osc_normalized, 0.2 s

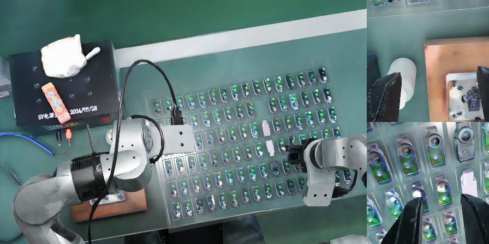R 190 -236 64, 7 20 -98, 17 96 21, 21. L 250 49 140, -1 -7 -100, -100 7 0, 40. Camera 142 -1 1101, 15 -3 -99, -17 -99 0

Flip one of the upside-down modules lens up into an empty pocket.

[0.093, -0.082, 0.128, 0.315, -0.133, -0.281, 0.32, -0.033, -0.314, -0.112, -0.171, 0.004, -0.035, 0.03]
